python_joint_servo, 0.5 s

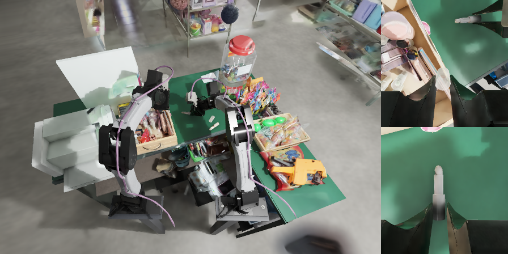R joints 13 139 105 -27 -50 -65, 503 1 26, 13 81 -57, 99 -5 15, 17. L joints -11 100 85 -38 7 -7, 424 124 171, 57 -23 -79, -16 -97 17, 17. Camera -175 13 937, 54 -1 -84, 1 -100 2
right.servo_j([0.231, 2.427, 1.831, -0.475, -0.866, -1.132])
right.gripper.move(0.017)
left.servo_j([-0.191, 1.741, 1.482, -0.660, 0.121, -0.126])
left.gripper.move(0.017)

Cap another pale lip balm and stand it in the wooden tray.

right.servo_j([0.098, 1.903, 0.957, 0.481, -1.143, -0.505])
right.gripper.move(0.000)
left.servo_j([-0.151, 1.879, 1.602, -0.745, 0.494, -0.860])
left.gripper.move(0.000)
